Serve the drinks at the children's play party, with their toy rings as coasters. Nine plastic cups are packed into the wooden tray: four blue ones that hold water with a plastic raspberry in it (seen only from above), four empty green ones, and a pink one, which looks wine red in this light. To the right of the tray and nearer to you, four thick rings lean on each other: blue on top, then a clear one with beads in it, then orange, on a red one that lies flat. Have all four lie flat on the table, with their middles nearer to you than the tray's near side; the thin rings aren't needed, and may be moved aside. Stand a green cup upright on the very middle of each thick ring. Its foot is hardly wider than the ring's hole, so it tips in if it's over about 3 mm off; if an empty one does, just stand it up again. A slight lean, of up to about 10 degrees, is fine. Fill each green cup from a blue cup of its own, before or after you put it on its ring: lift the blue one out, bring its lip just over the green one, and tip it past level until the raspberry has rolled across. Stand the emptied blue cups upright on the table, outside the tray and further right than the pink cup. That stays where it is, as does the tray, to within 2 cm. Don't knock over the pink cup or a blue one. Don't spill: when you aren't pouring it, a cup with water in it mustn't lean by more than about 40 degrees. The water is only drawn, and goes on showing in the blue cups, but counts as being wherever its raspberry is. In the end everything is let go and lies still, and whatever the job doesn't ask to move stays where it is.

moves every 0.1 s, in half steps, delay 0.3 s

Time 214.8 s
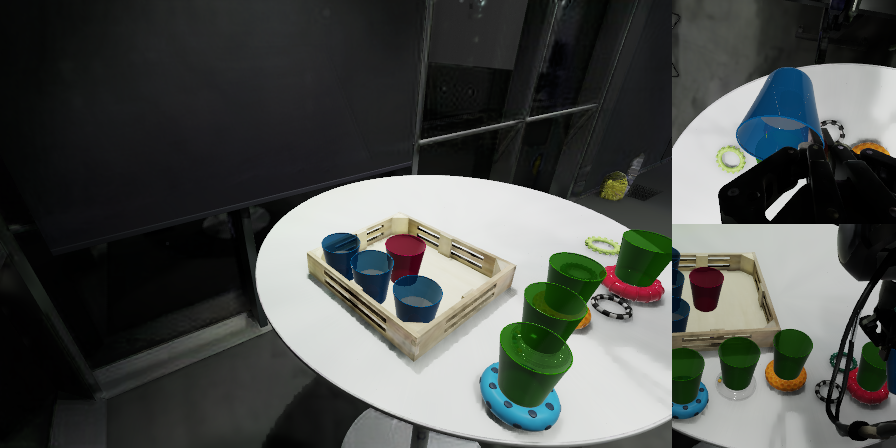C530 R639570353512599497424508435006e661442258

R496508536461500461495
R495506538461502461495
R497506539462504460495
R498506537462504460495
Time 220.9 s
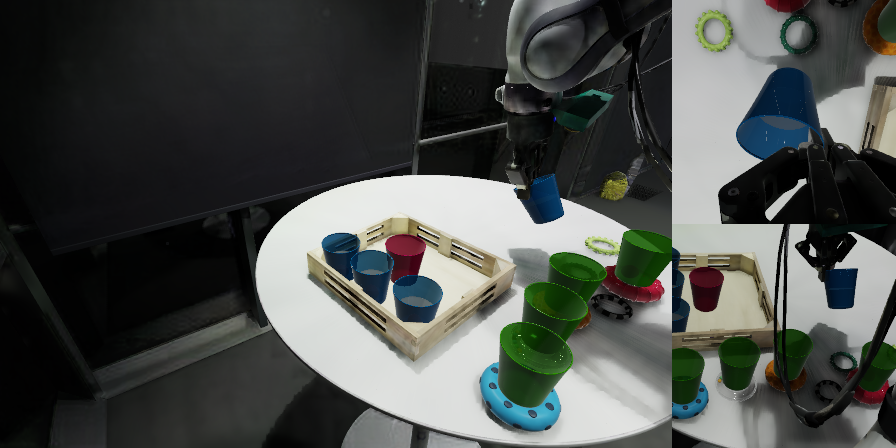C530 R591575405512599504427512433005e635461305

R434526537541506540495
R434534541541506540495
R451528528528506529495
R463536522525506525495
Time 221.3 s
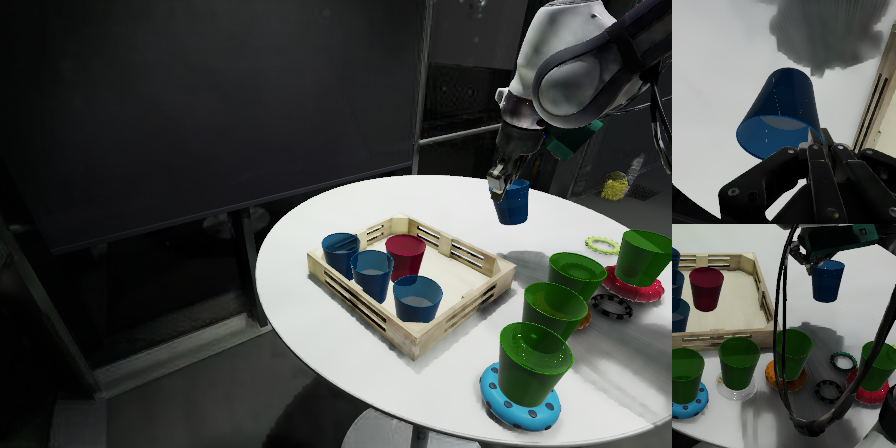C530 R582579413495596526425513435005e635462305

R469536523524506525495
R476526517521506521495
R482530509514504513495
R487528505508504511495
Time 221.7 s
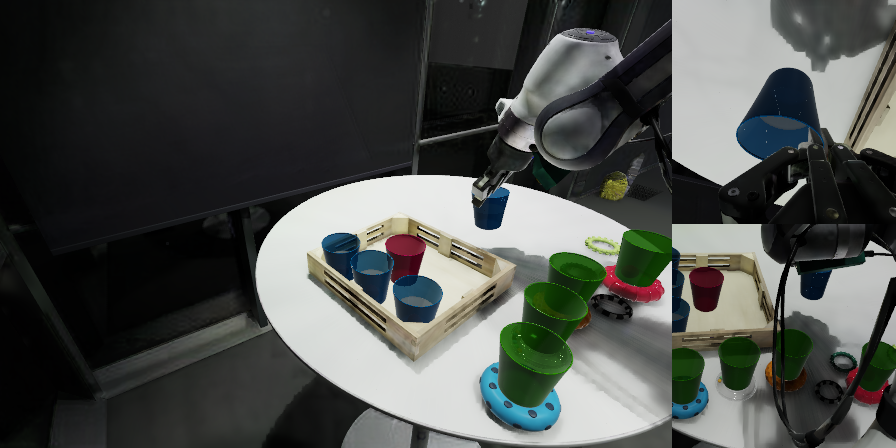C530 R575585417483591539423512437005e633465308

R488516501505504507495
R490514502505504507495
R489512504505504507495
R489508504505504507495
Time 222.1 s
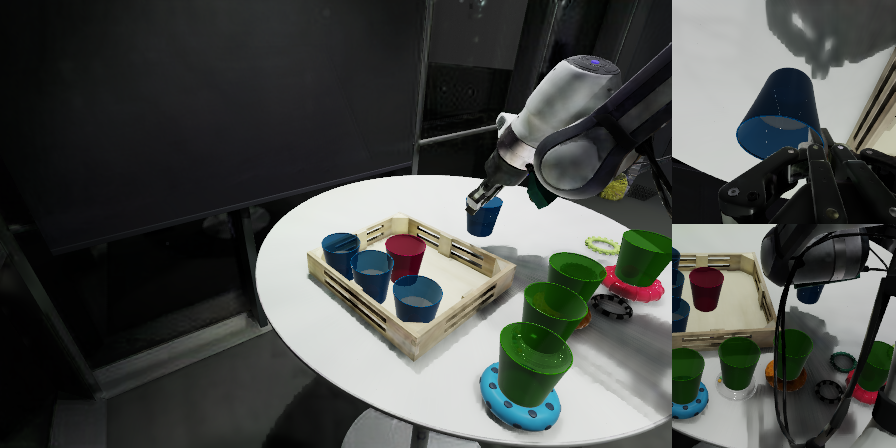C530 R574591418480589542423512438005e631469311

R489508504505506507495
R491508505505506507495
R490506502505504507495
R491504500505504507495
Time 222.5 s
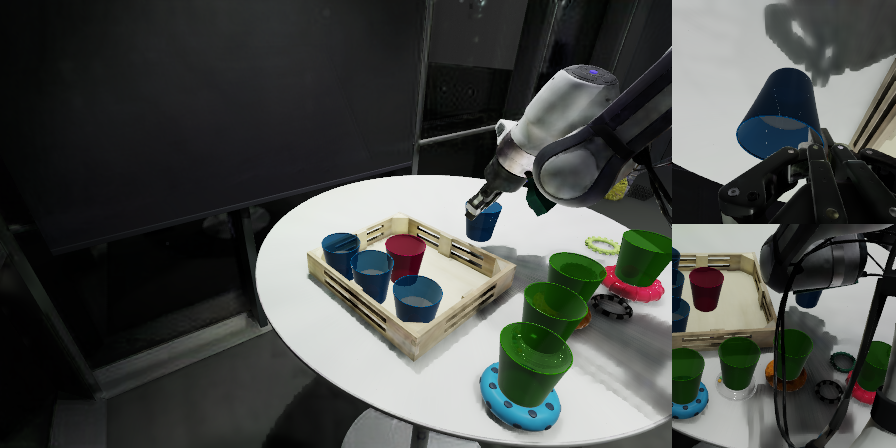C530 R574593418480588542423512438005e630470312

R494500499505504507495
R495498497504504506495
R496498494504504506495
R497498492503504508495
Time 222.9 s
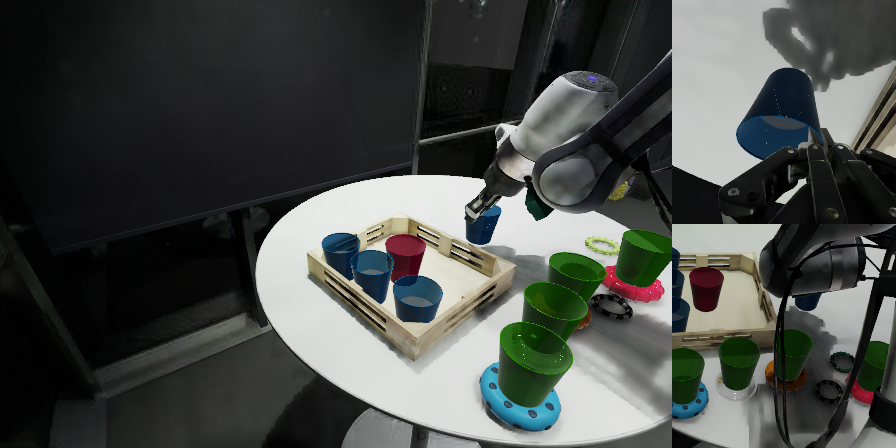C530 R574595418480588543423513438005e630471313

R497498492503504508535
R497498492503504508535
R497498492503504508533
R497498492503506508523
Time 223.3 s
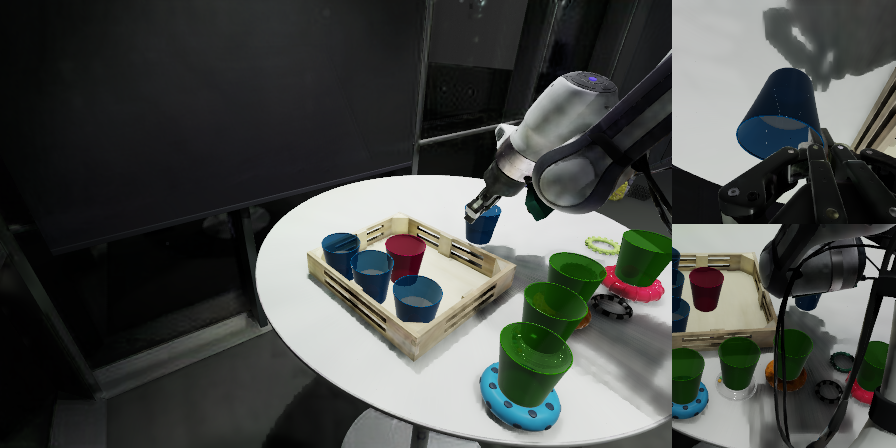C530 R574595418480588543423513438007e630471313

R500500491502504505514
R500500491
R500498496
R501496498
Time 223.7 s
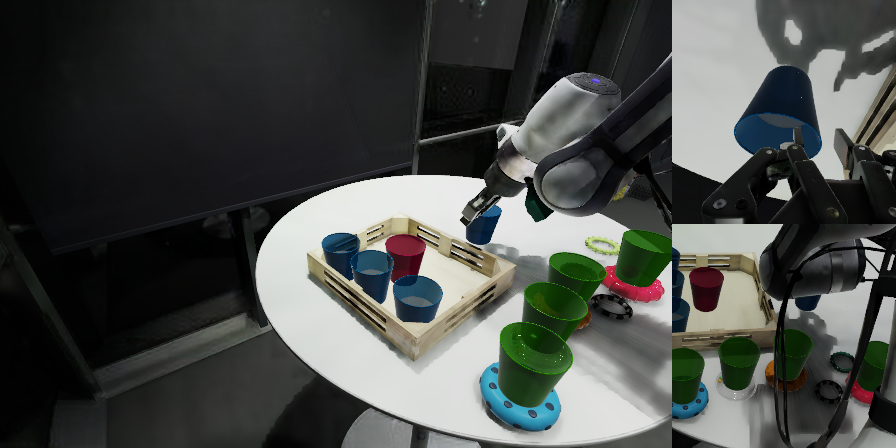C530 R574595418479587544422512439040e630471313

R502496501
R502496501
R503496499
R501496498
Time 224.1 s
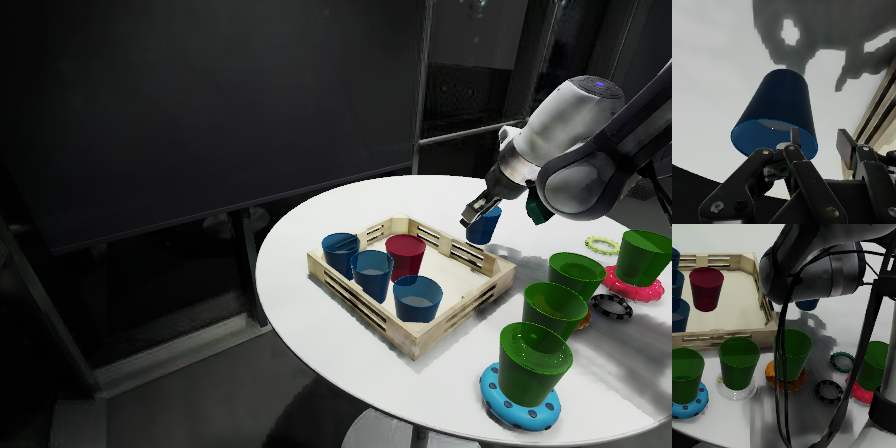C530 R574595417478587545421511440040e630471313

R501496498
R499496497
hold
hold
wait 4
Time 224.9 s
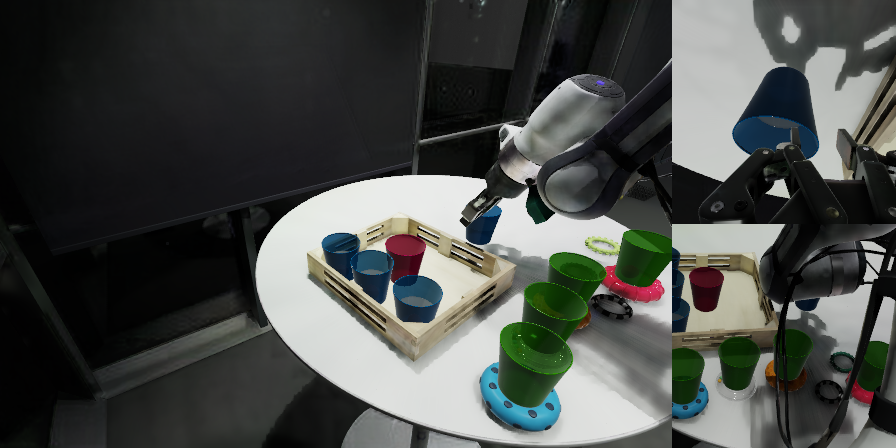C530 R574594417478587545421511439040e630470312

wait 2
R506480492
R511460481
R511426463
R512398448
R483414443495500502487
R454440443493500505487
R428470448492500507490
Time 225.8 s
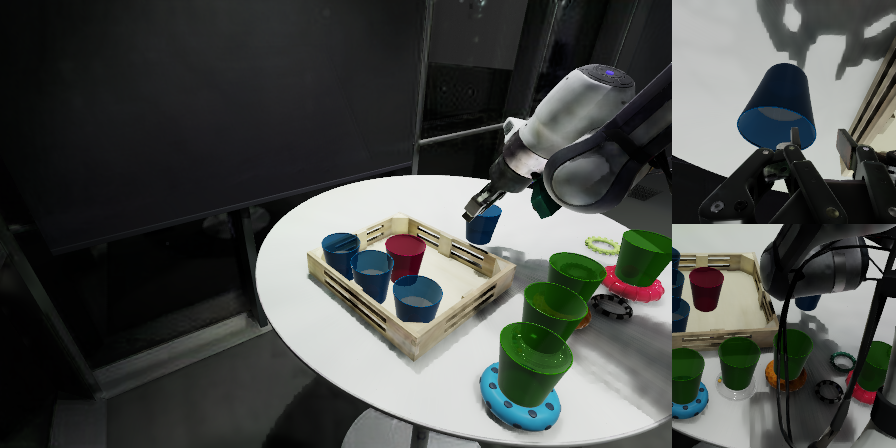C530 R574587415478586546421511440040e631466308

R438496462492500507500
R431506469492500507500
R425508475492502507500
R414506476491502509500
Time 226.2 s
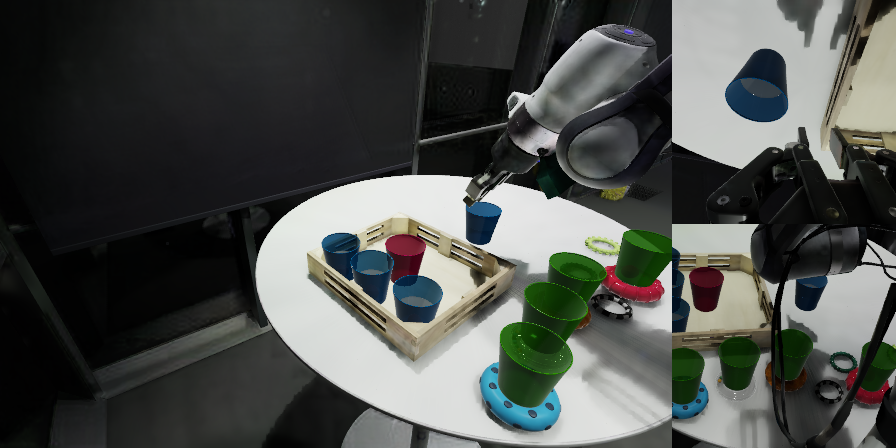C530 R567578407475586544421508439027e632460301

R425506486492502507500
R418508490492502507500
R412510493493502510500
R401514493493502510500
